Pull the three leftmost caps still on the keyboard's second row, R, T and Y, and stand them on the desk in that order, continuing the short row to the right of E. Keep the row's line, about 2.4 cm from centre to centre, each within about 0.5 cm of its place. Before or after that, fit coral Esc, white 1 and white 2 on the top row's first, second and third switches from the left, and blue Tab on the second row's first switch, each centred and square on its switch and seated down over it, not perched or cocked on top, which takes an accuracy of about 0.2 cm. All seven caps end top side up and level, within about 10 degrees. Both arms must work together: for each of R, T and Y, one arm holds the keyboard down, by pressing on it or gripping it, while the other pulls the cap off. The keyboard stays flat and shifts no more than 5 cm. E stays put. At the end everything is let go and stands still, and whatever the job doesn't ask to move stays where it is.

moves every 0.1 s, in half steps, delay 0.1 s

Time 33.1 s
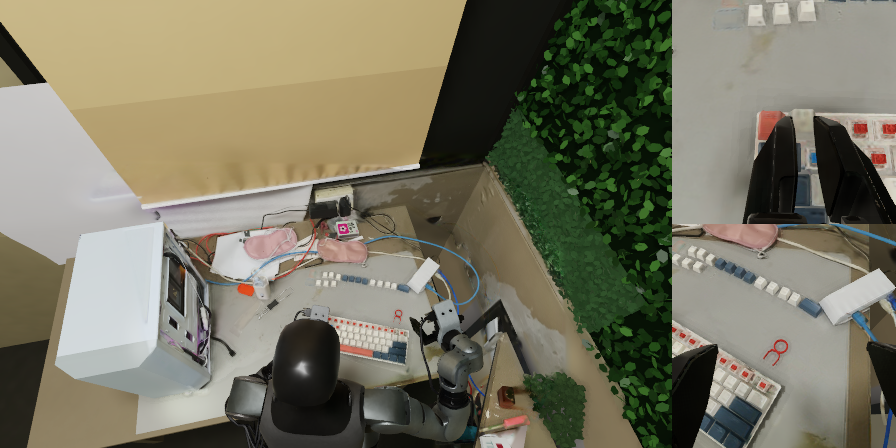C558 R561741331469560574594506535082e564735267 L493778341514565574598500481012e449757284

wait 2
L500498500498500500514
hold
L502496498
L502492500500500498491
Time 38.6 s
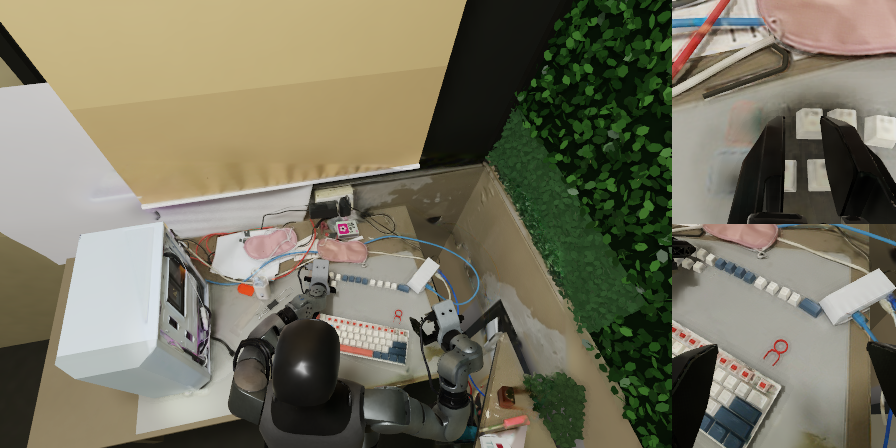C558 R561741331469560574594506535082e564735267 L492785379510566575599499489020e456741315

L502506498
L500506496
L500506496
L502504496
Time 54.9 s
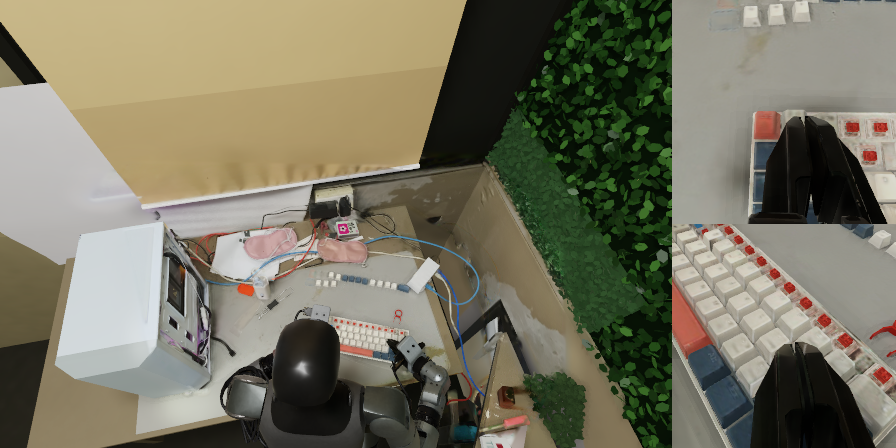C558 R540779323439545565573500568000e547746253 L493777341515566574598500480002e445755291

R500504498 L496498502
hold
hold
hold
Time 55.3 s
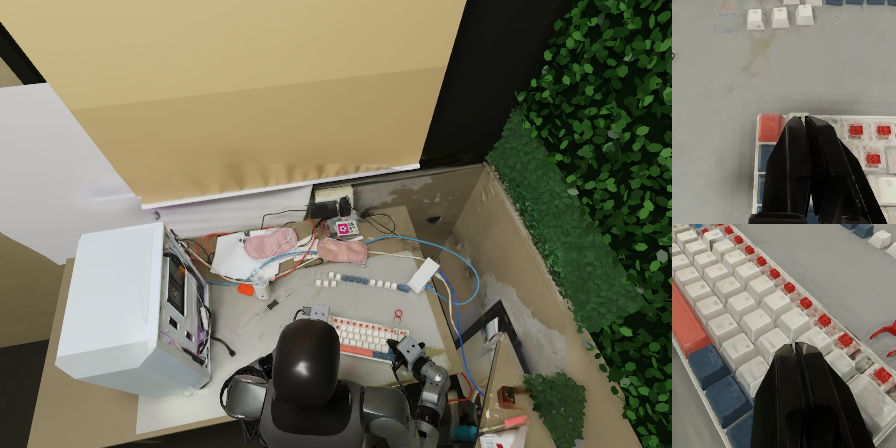C558 R540779323439545565573500568000e547746253 L493777341515566574598500480002e444755291

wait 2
L498504500
L496508500
L498512502
R500504498 L498512502
R500504498 L498512502
L500510500
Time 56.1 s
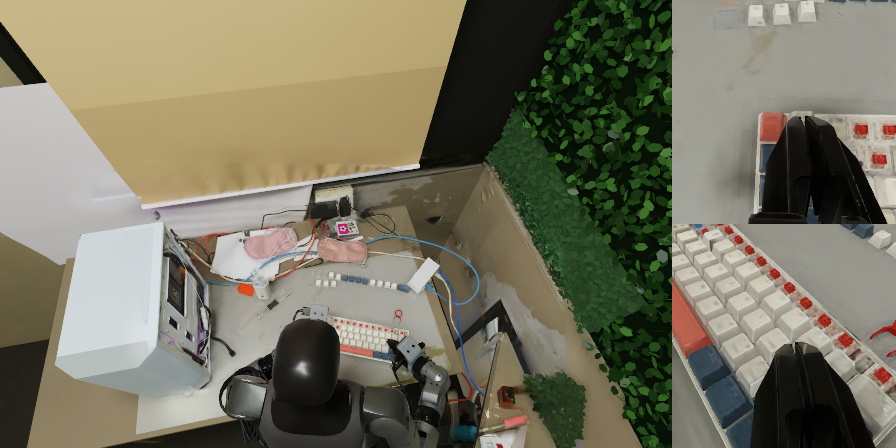C558 R540779323439545565573500568000e547746253 L492778341516566574598499480002e444755290

L500506500
L500504498
hold
L502502498
hold
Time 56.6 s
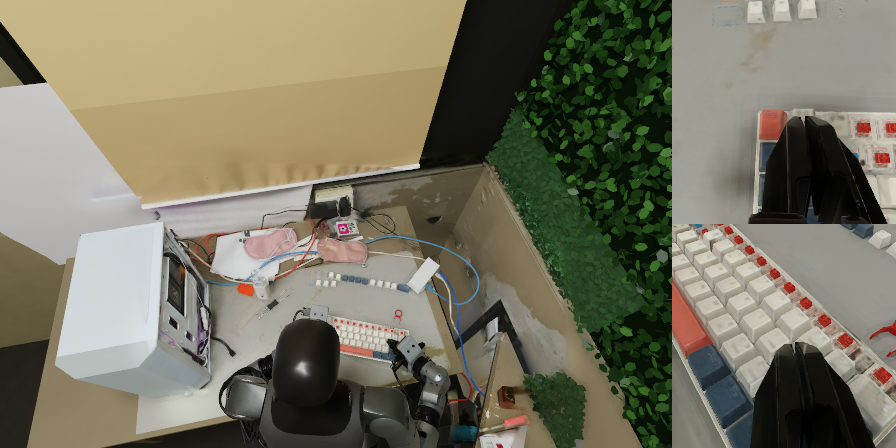C558 R540779323439545565573500568000e547746253 L492779341515566574598499480002e444755290

R500504498 L502502498
hold
hold
L502502496
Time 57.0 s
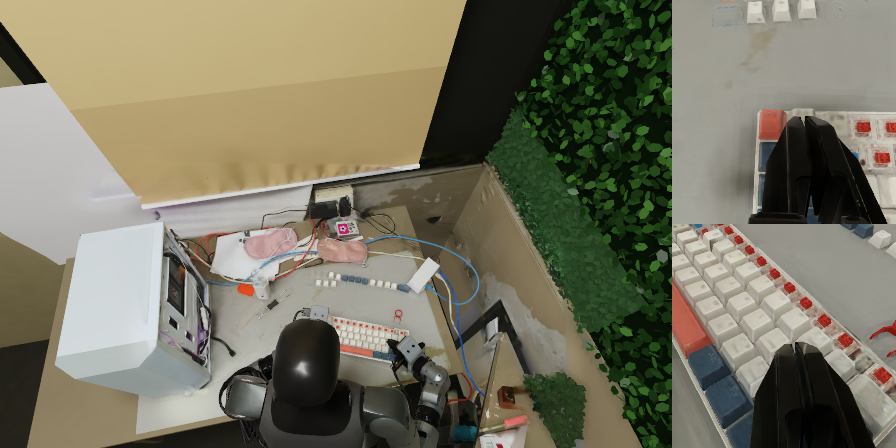C558 R540779323439545565573500568000e547746253 L492779341515565574598500480002e444755290

L502502496
R500504498 L502502496
Le506504492
R500504498 L502500498
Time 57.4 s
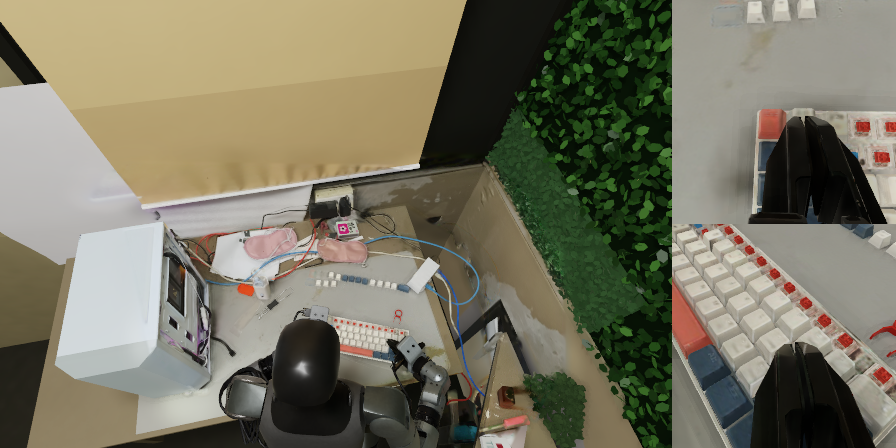C558 R540779323439545565573500568000e547746253 L493779341515565574598500481002e444755290

L500498498
L498496498
L500494498
R500504498 L500494500
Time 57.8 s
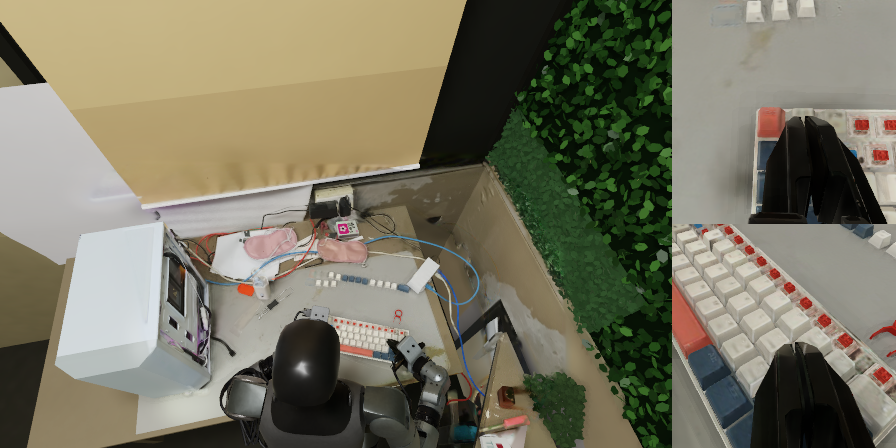C558 R540779323439545565573500568000e547746253 L493779340515566574598501480002e445755289

L500496500
L500496502
L500496502
L500496502
R500504498 L500496502
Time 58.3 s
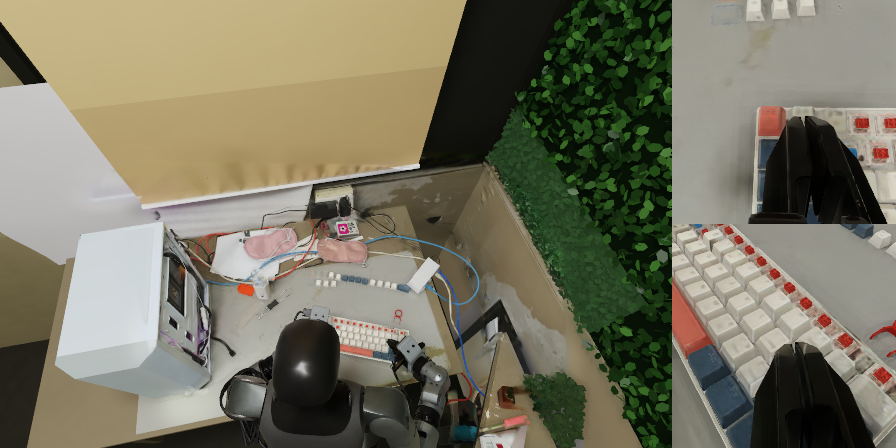C558 R540779323439545565573500568000e547746253 L493779341515566574598500480002e445755289

hold
R500504498
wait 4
R500504498
R500504498 L500492500
R500504498 L500486500
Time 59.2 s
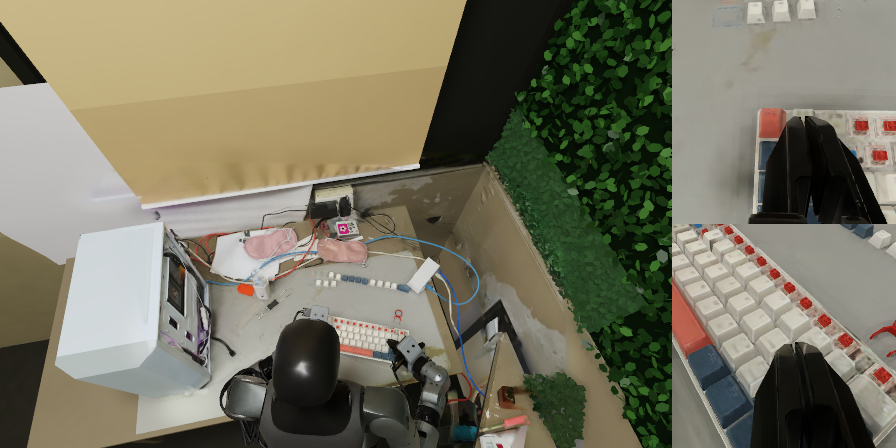C558 R540779323439545565573500568000e547746253 L492778341515566574598500480002e445755290

L500478500
R500504498 L502474500
L524476489
L545480478
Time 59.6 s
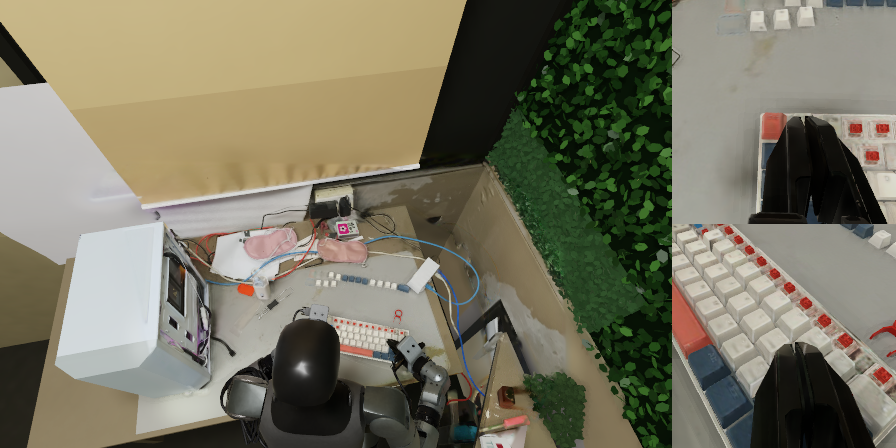C558 R540779323439545565573500568000e547746253 L494774340515566574598499481002e448756290

R500504498 L570498465500504500515
L578516458500506504515
L561526467502504506509e553510468
R500504498 L541528478502502504500e538508466
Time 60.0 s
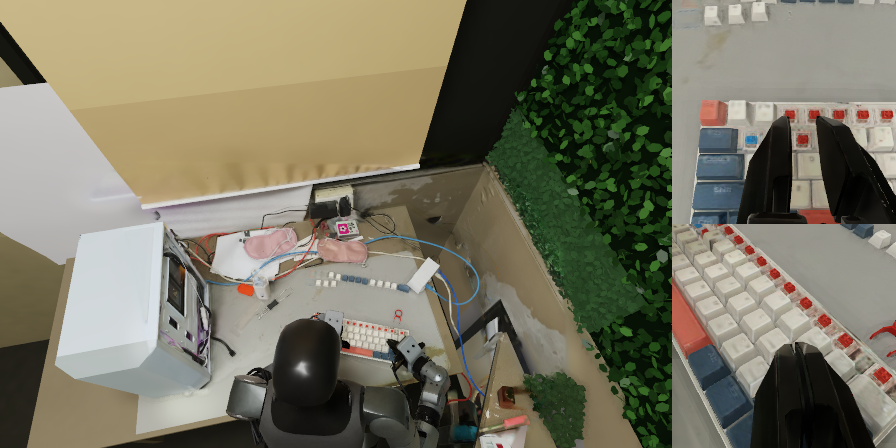C558 R540779323439545565573500568000e547746253 L506776333517566573598498478016e456757288

L516518491504502504500
L508506498504502504500
L504500498
R500504498 L504502498
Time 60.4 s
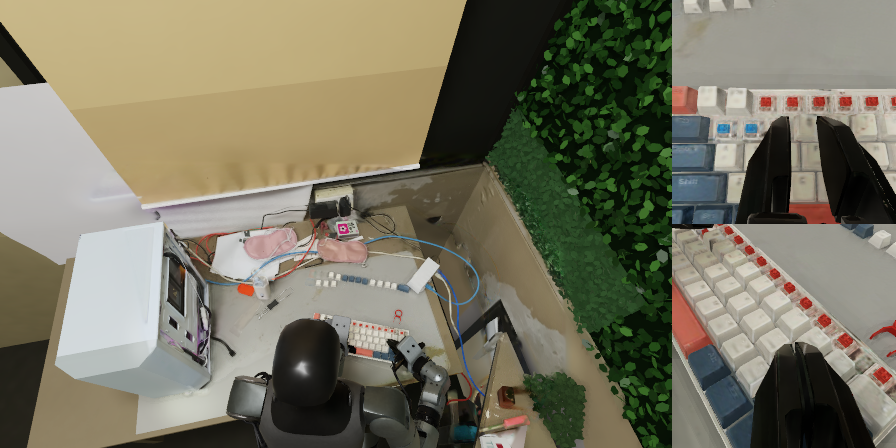C558 R540779323439545565573500568000e547746253 L507777333517566573598499478016e458757286

L504502498
L504502498
L504500498
hold
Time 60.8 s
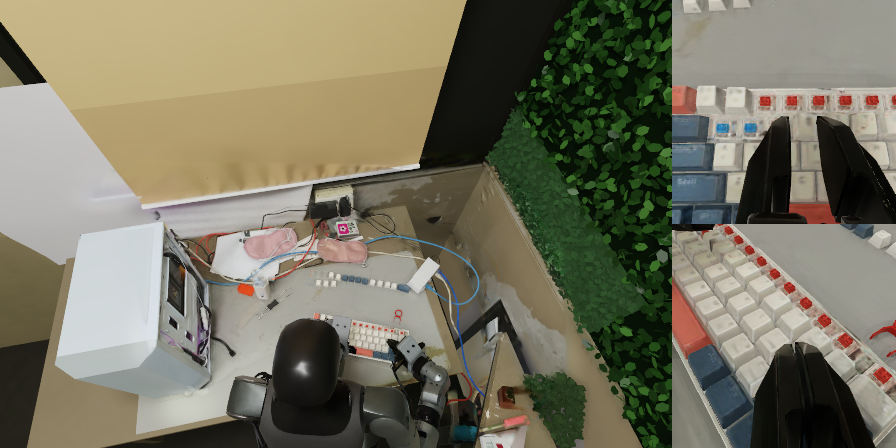C558 R540779323439545565573500568000e547746253 L508777333516566574598500478016e459757285

hold
R500504498
R500504498
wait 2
R500508498 L502506500
R500514498 L506514500
R500514498 L504516500
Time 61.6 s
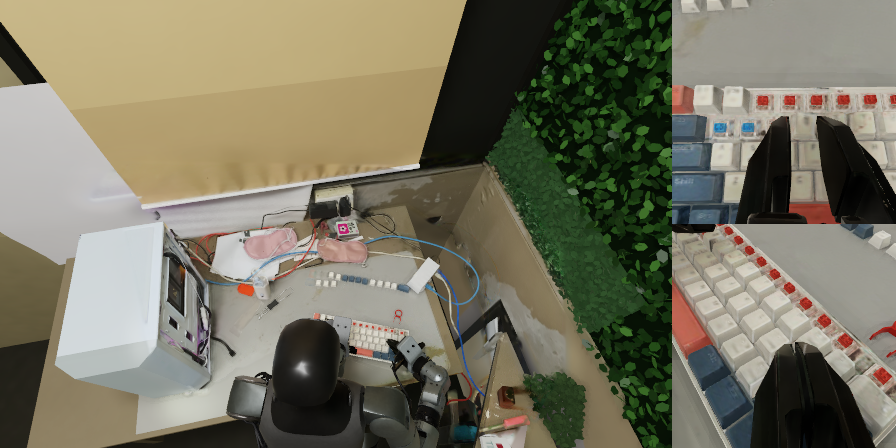C558 R540779323439544566573499569000e547746253 L508778333516566574598500478016e459757285

R500514496 L500516498
R500512494 L496514498
R500510494 L494516498
R500510494 L494512498e497502486
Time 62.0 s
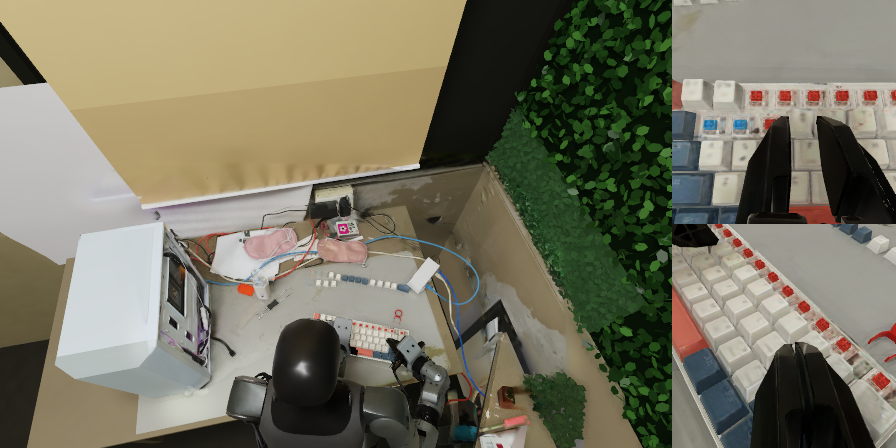C558 R540779324439543566573498569000e547746253 L509780333517565574598499478016e459758285

R500510494 L494512498e499502488
R502512494 L494512496498502504484
R502512494 L494510498498502504484
R502512494 L498510496496502502489
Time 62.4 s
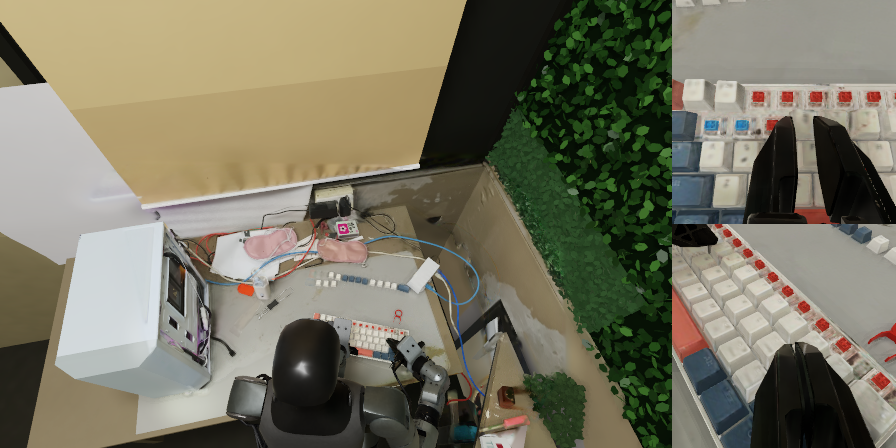C558 R540779324439543566573498569000e547746253 L508780333517564575598499479012e459758284

R502510494 L498510496496502502489
R500510494 L496510496496502502489
R500510494 L496508496
R502510494 L498508496
R502512494494502498500 L498508496
R502512494494502498500 L498508496
R502512494494502498500 L496508496
R502514492494502498500 L498508496
R502514492494502498500 L498508496
R502512492494502498500 L498508496
R502512492494502500500 L498508496
R502512492494502500500 L496508496
R502514492492502500500 L498508496
R502512492494500500500 L498508496
R502512492494500500500 L498508496
R502512492494500500500 L496508496498502502514
R502510492494500500500 L498508496498502502506
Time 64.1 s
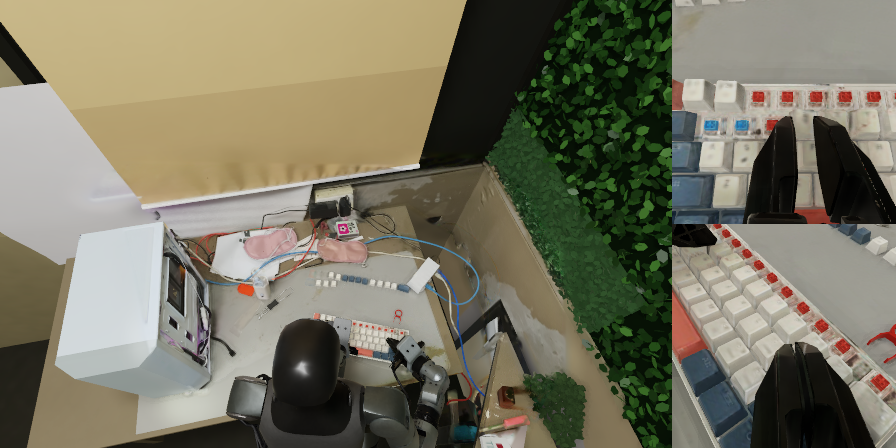C558 R540779324439543566573498569000e547746253 L508780333517564575598500478016e458758283

R500510492494500500500 L498508496
R502510492494502500500 L500504496
R502510494494502500500 L498504498
R502512492494500500500 L498504498
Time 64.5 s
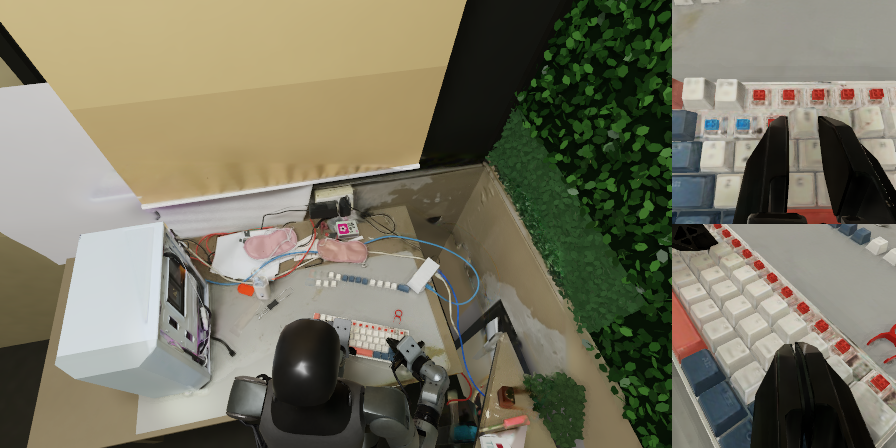C558 R540779324439543566573498569000e547746253 L508780333517565574598499478017e458758284

R502512492492500500500 L498504498
R500510492494500500500 L502496498
R500510492494502500500 L504490500
R502512492494502500500 L504484500
R502512492492502500500 L504478500
R502514490492502500500 L504480502
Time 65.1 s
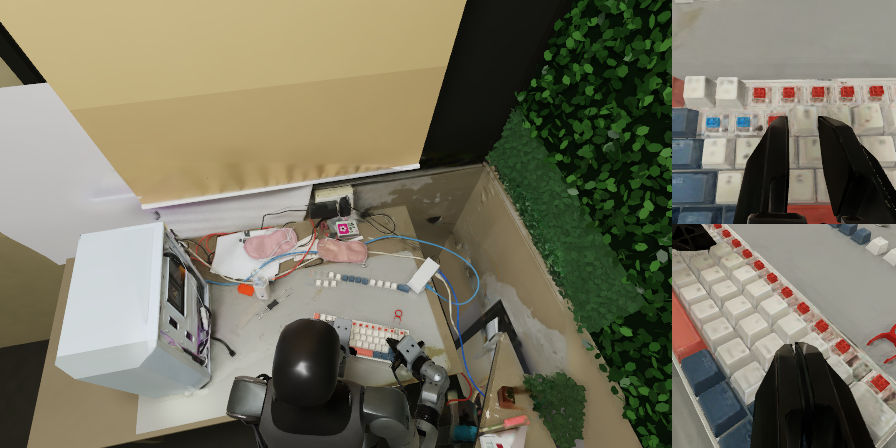C558 R540779324439543566573498569000e547746253 L508780332516566573597501477017e459758284

R502512492492502500500 L504482504
R504512492492502500500 L504484508504498496500
R502514490492502500500 L504484508504498496500
R502512492494502500500 L504484508504496496500
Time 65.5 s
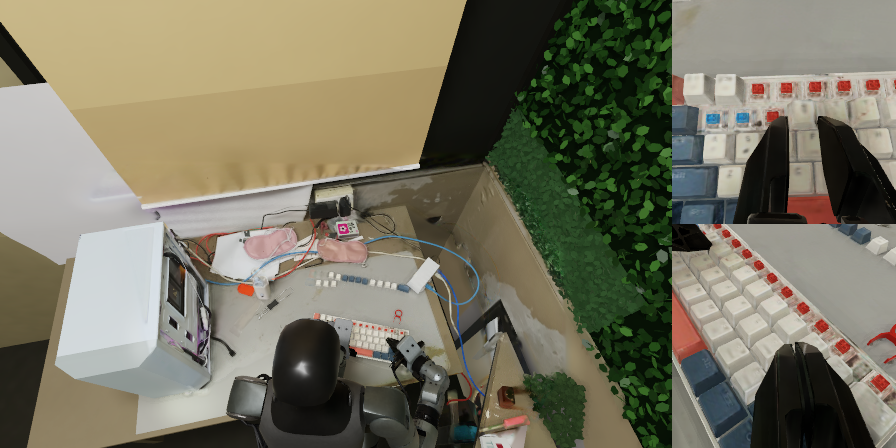C558 R540779324439543566573498569000e547746253 L508780332516567572597502476017e459758284

R502512492494502500500 L504484508506498496500
R502512492494502500500 L504486508506498496500
R502512492494502500500 L502488506
R502512492494502500500 L500494504
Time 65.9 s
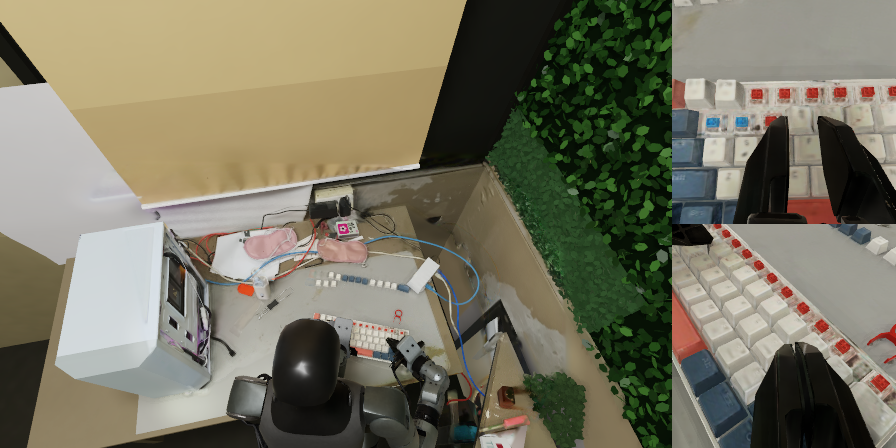C558 R540779324439543566573498569000e547746253 L509778332517566573597500477017e460758284

R502512492494500500500 L500496502
R502512492494500500500
R500512492494500500500
R502510492494502500500
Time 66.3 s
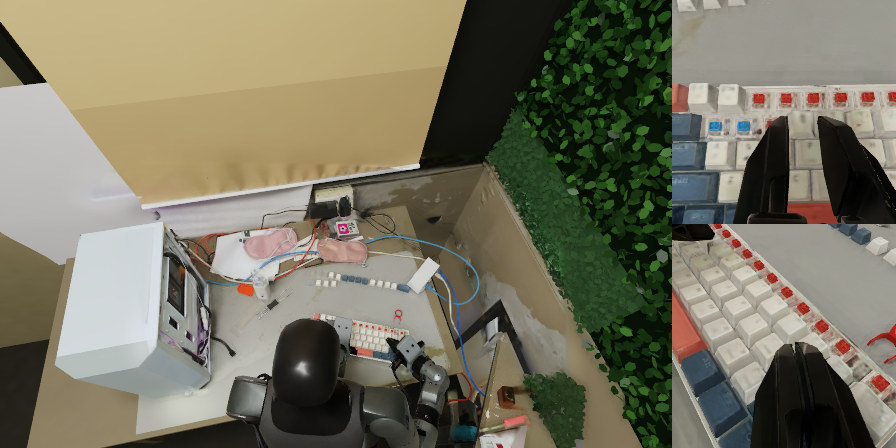C558 R540779324439543566573498569000e547746253 L508778333516565574598501478017e460758284

R502510492494502498500
R502510492494502498500
R502514490492502500500
R502514490492500500500
R502514490492500500500
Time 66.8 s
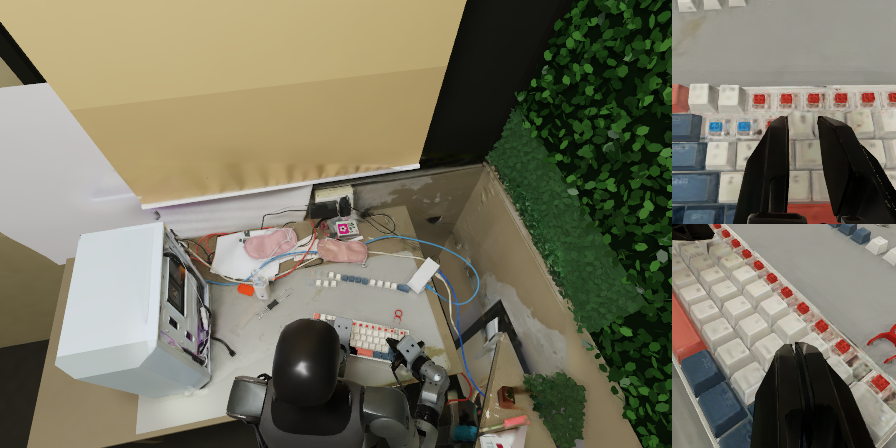C558 R540779324439543566573498568000e547746253 L508778333516565574598500478017e460758284

R502512492494500500500 L500504500
R502510492494500500500 L498508502
R502510492494500498500 L498512502
R502510492494502498500 L496516500
R502512492494502500500 L494518498
R502514490492500500500 L492520496
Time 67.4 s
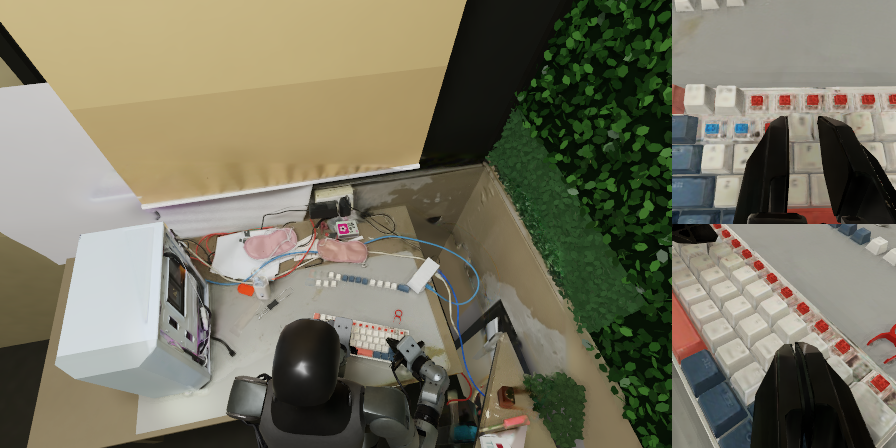C558 R540779324439543567573498568000e547746253 L509779333517565574598500478017e459758284

R502514490492500500500 L492516498
R502510492494500500500 L494512498
R502510492 L492512496496500504483
R502510492494500498500 L492512496496500504483
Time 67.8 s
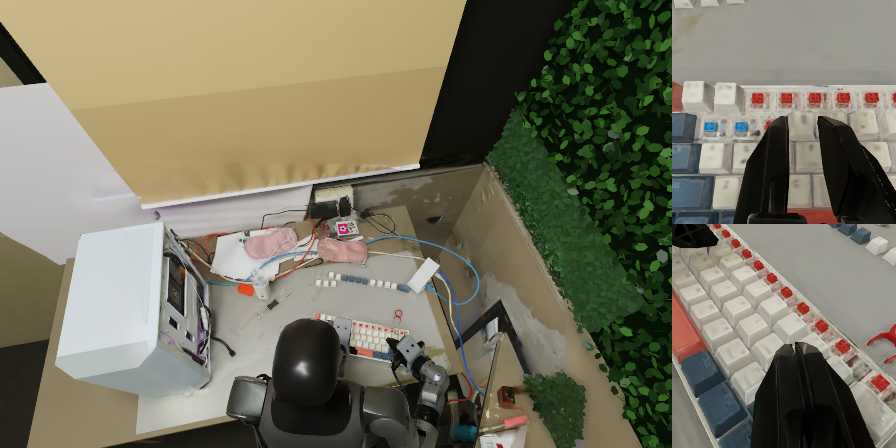C558 R540779324439543566573498568000e547746253 L508780333517564575598499478011e459758284

R502510492 L494512496496500502489
R502510492494500500500 L496510496496502502489
R502512492492500500500 L496510496498500504489
R502512492494500500500 L496510496e502502490
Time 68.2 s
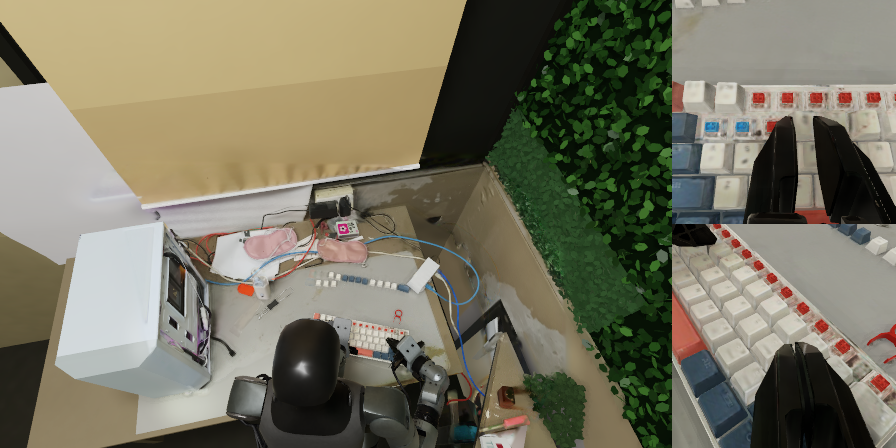C558 R540779324439543566573498568000e547746253 L508780333517564575598499478011e459758283

R502512492494500500500 L496508496
R502510492 L496506498
R502510492494502500500 L496506498
R502510492494502500500 L496506498
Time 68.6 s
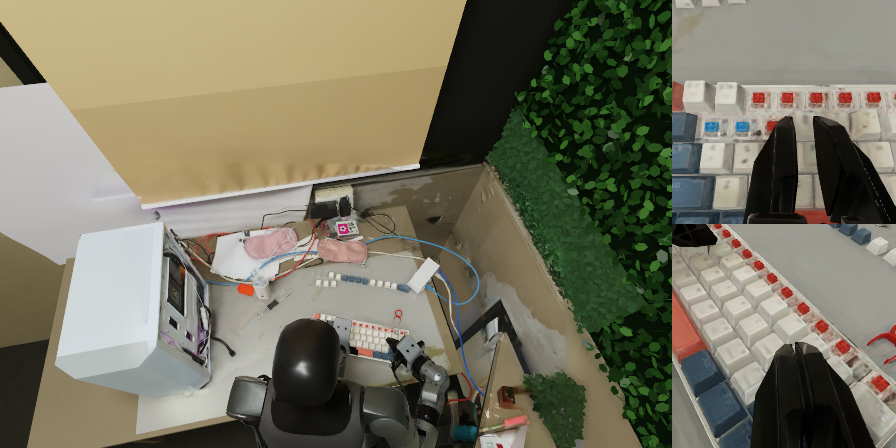C558 R540779324439543566573498569000e547746253 L508780333517564575598499478011e459758283

R502512492494502500500 L498506498
R502512490492502500500 L496506498
R502512490492502500500 L496506498
R502512490492502500500 L498504498
R502514490492502500500 L496506498
R502514490494502500500 L496506498
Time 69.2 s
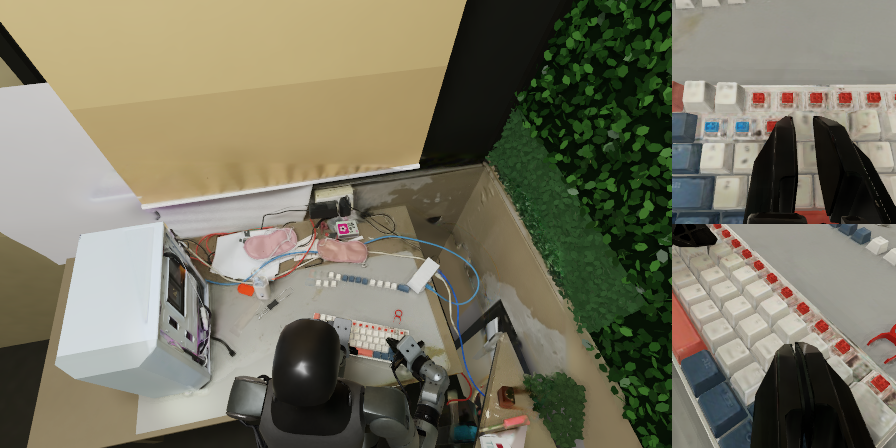C558 R540779324439543566573498569000e547746253 L508780333517564575598499478011e459758283

R502514490494500500500 L498506498
R502512490494500500500 L496506498
R502510492494500500500 L496506498
R502510492494500500500 L498504498
R502510492494502498500 L496506498
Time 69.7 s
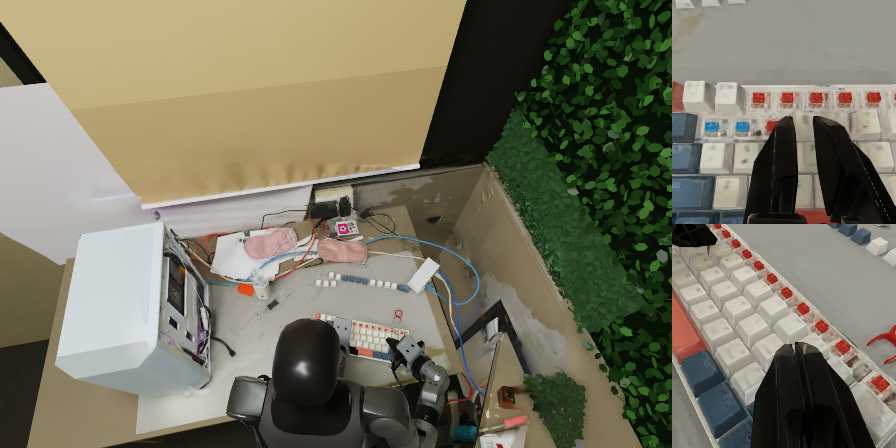C558 R540779324439543567573498568000e547746253 L508780333517564575598500478012e459758283

R502510492494502498500 L496506498498500502514
R502512492492500500500 L498506498498500502506
R502514490492500500500 L498506498
R502514490492500500500
R502510492
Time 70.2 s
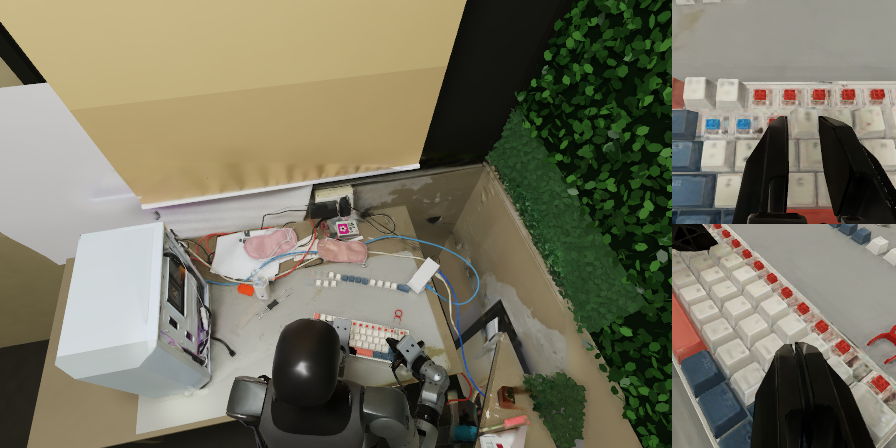C558 R540779324439543566573498569000e547746253 L508780333517564575598500478017e459758283

R502510492
R502510492
R502510492 L502494500
R502510492 L506486500
R502510492 L506482500
R502510492494502498500 L506478500
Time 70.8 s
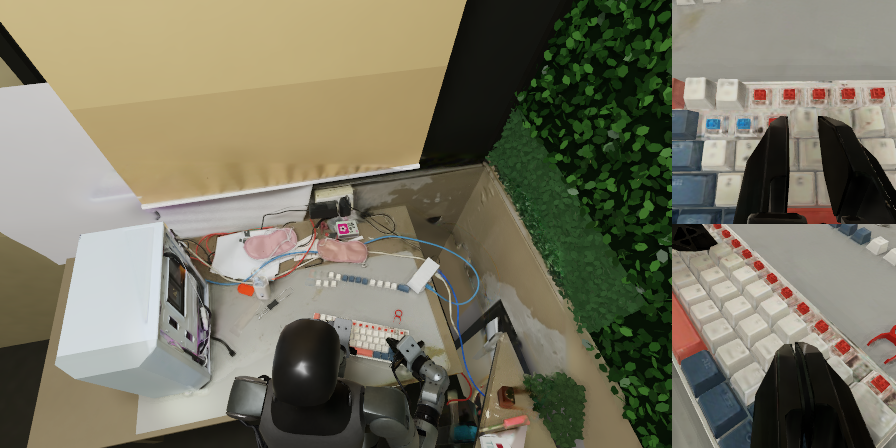C558 R540779324439543566573498569000e547746253 L508780332515566573597502478017e460758283

R502510492494502500500 L506478502
R502512490494500500500 L506482504502500494500
R502514490494500500500 L506482508504498492500
R502512490494500500500 L506482508504498492500
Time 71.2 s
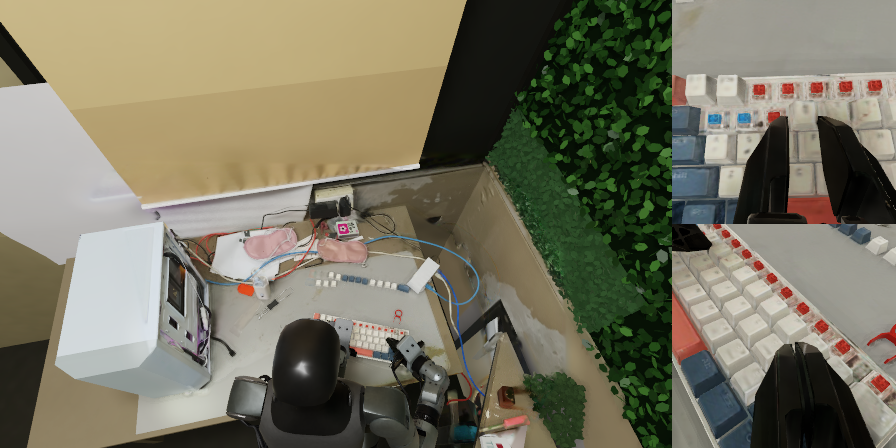C558 R540779324439543566573498569000e547746253 L508780332515567573597503477017e460758283

R502510492494502498500 L506482508504498492500
R502510492494502500500 L504482508504498492500
R502512492492500500500 L504486508504498494500
R502514490492500500500 L504490506
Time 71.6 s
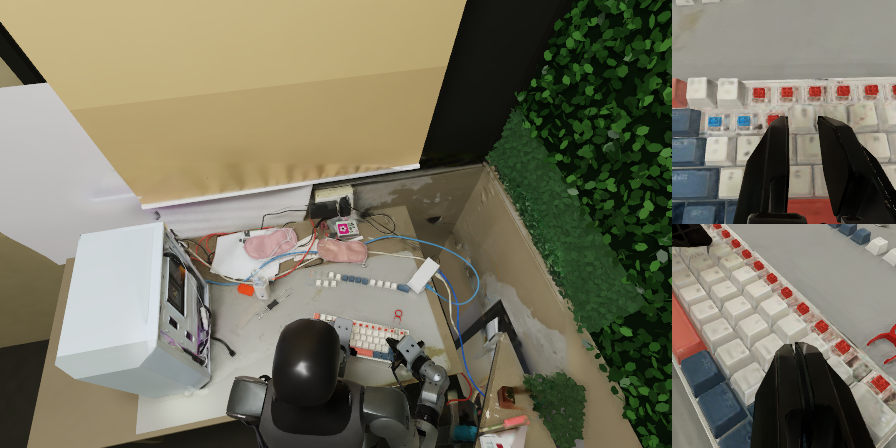C558 R540779324439543566573498569000e547746253 L508778332516566573597501478017e460758283

R502512490492500500500 L502496504
R502510492494502500500 L500498502
R502510492494502500500
R502512490494502500500
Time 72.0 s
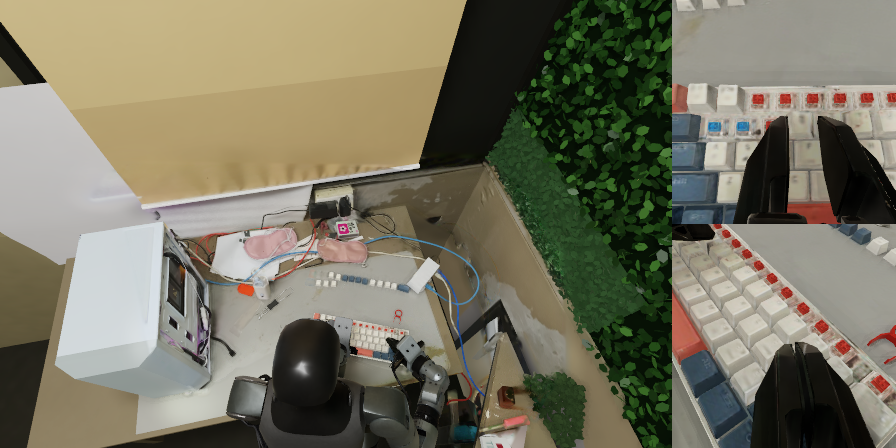C558 R540779324439543566573498569000e547746253 L509778333517565574597500478017e460758283

R502514490492502500500
R502514490492502500500
R502514490492502500500
R502514490492502500500 L500496500500506500500
R502512490492502500500 L498494500500512500500
R502512490492502500500 L498496498500510500500
R502514490492500500500
R502514490494500500500
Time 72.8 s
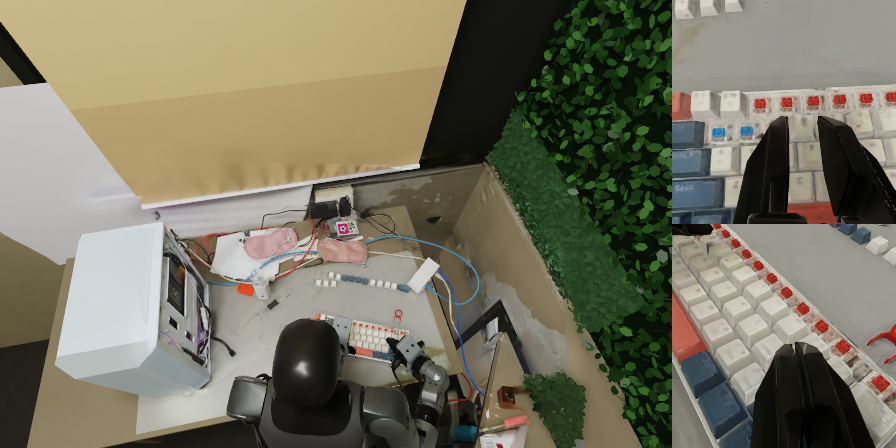C558 R540779324439543566573498568000e547746253 L508777333520565573597500474017e459758284

R502514490494500500500
R502510492
R502510492494500498500
R502510492494502500500
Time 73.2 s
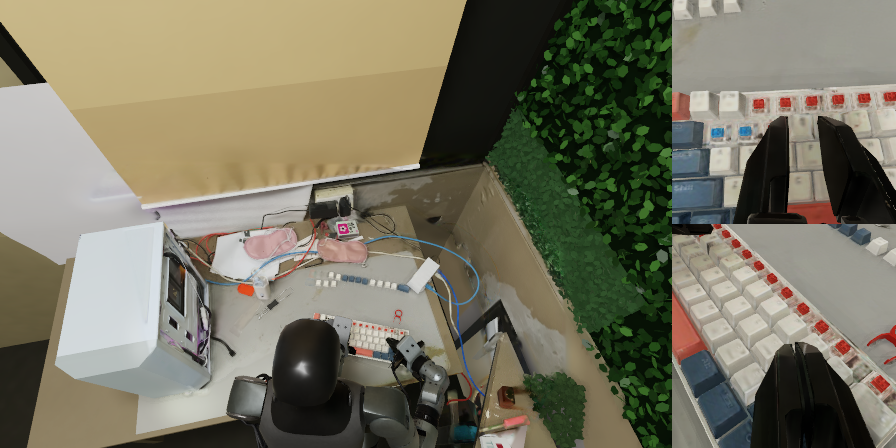C558 R540779324439543566573498569000e547746253 L508777333520565573596500473017e459758284

R502512492494502500500
R502512490492502500500
R502512490492500500500
R502512490492502500500
R502514490492502500500
R502512490492502500500
R502514490492500500500
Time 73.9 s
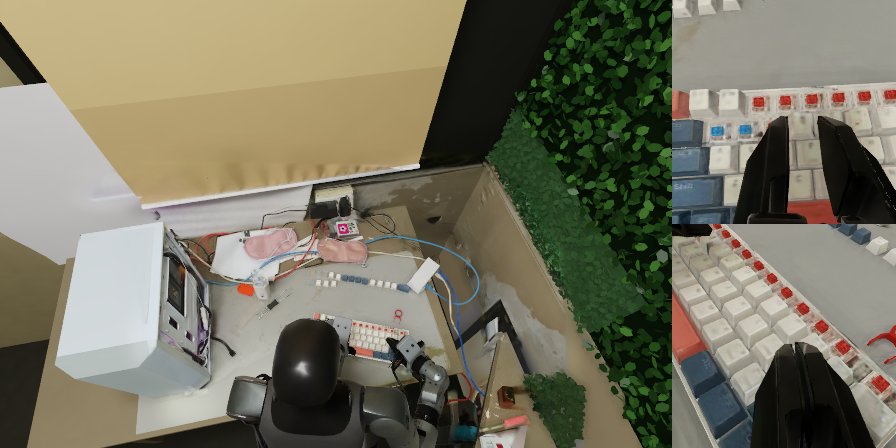C558 R540779324439543566573498568000e547746253 L508777333520565573596500473017e459758284

R502514490494500500500
R502514490494500500500
R502510492
R502510492494502500500
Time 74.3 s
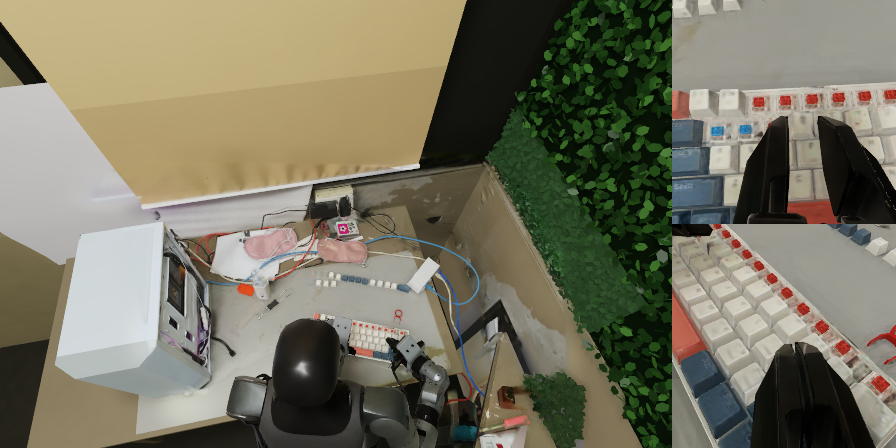C558 R540779324439543566573497569000e547746253 L508777333520565573596500473017e459758284

R502510492494502500500
R502510492492502500500
R502512490492502500500
R502514490492502500500
R502514490492500500500
R502514490492500500500
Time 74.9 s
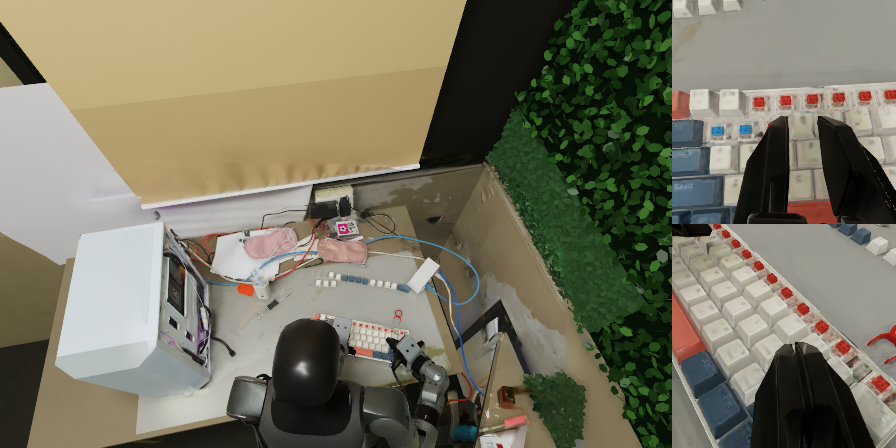C558 R540779324439543566573498568000e547746253 L508777333520565573596500473017e459758284

R502512490494500500500
R502510492494502498500
R502512492 L500506502
R502516490494500500500 L500514502
R502518490492500500500 L500518502
R502514490494500500500 L498518500
R502514492492502500500 L496516498
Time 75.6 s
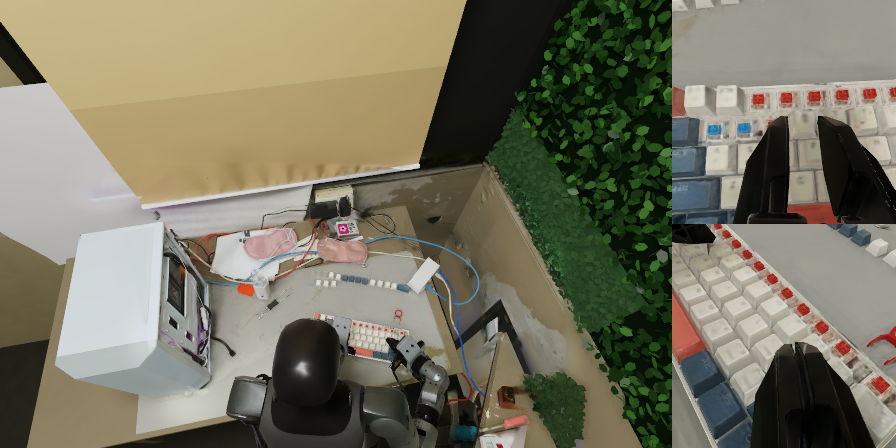C558 R540779324439543567573497569000e547746253 L508780333520566573596499474017e458758284

R502514492492502500500 L494518498
R502514490492502500500 L496512498
R502514492492502500500 L496510498
R502514492492502500500 L496510498500500506483
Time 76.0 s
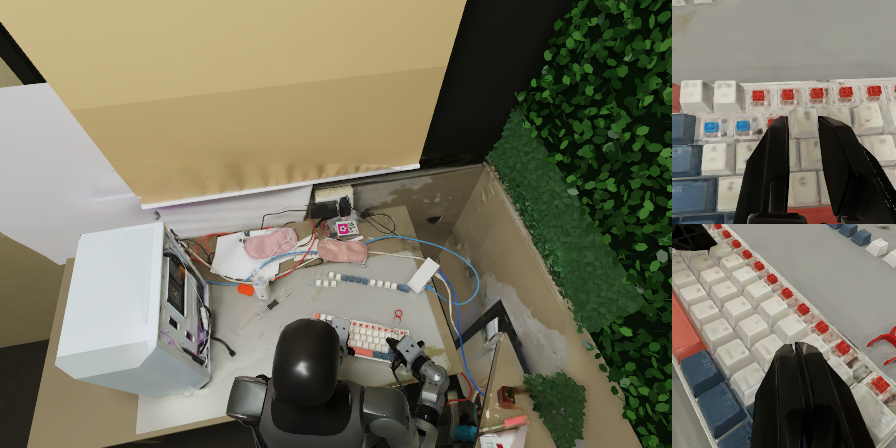C558 R540779324439543567573497569000e547746254 L508780333521565573597498474017e457758283

R502514490492502500500 L496508498498500506483
R502514492492502500500 L496508496498500506487
R502514492492502500500 L496508496498500504487
R504514490492502500500 L496508498500500504487
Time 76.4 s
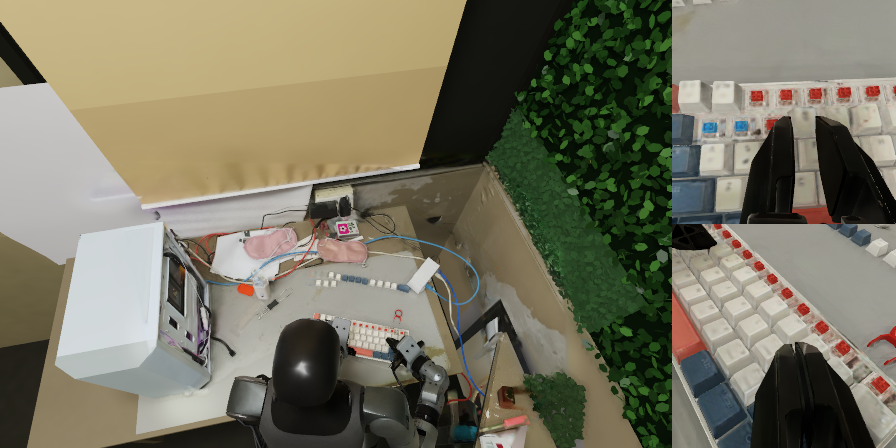C558 R540779324439543567573497569000e547746254 L508780333521565573596498474013e457758283

R502514490492502500500 L496506498
R502514492492502500500 L498506498
R502514492492502500500 L498506498
R502514490492502500500 L496506498
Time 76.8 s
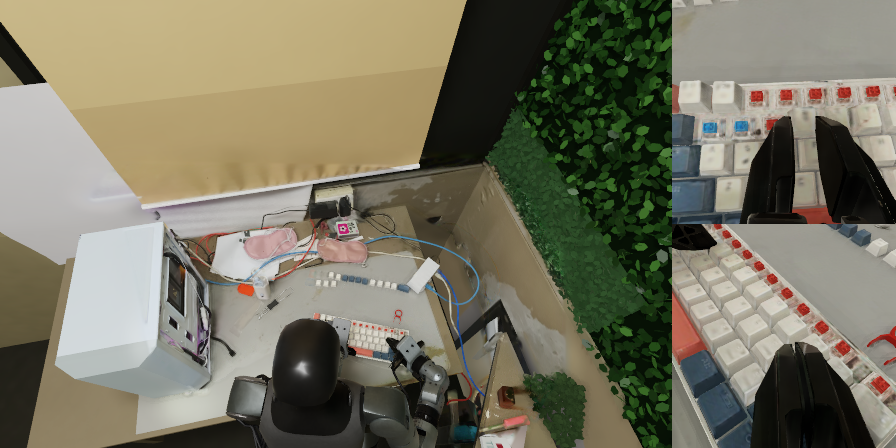C558 R540779324439543567573497569000e547746254 L508780333521564574597499474013e457758283

R502514490492502500500 L496506498
R502514492492502500500 L498506498
R502516490492502500500 L498506498
R502514490492502500500 L496506498
R502514492492502500500 L496506498
R502514492492502500500 L498506498
R502514490492502500500 L498506498
R502514490492502500500 L496506498
R502514492492502500500 L498506498
R504516490492502500500 L500498500
R504514490492502500500 L504490502
R502514490492502500500 L506486504
R502514492492502500500 L506482506
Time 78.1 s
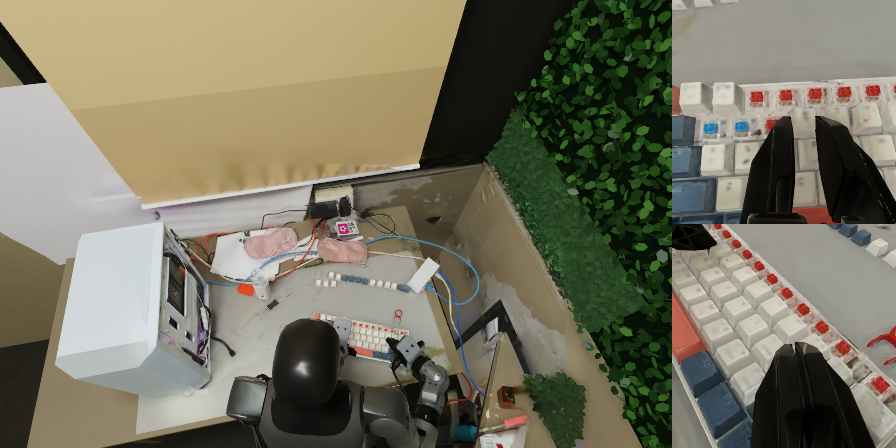C558 R540779324439543567573497569000e547746254 L508780333519565573596502473013e458758284

R502514492492502500500 L506476506
R502514490492502500500 L508468506
R502514490492502500500 L505464522502500494490
R502514492492502500500 L504464540502500492490
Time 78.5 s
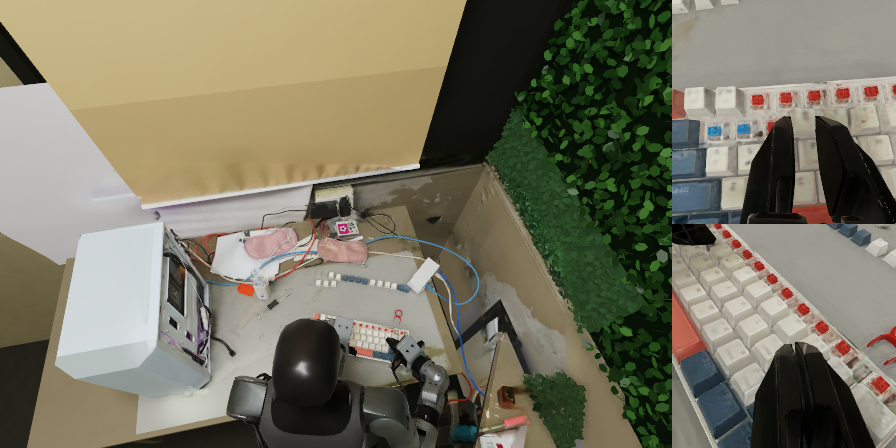C558 R540779324439543567573497569000e547746254 L508778335518566573596503473013e460757287

R502514490492502500500 L495466572502498492490
R502514490492502500500 L490468595500496492490
R502514490492502500500 L487486611498492494490e515476563
R502516490492502500500 L483504617498488494490e513472561
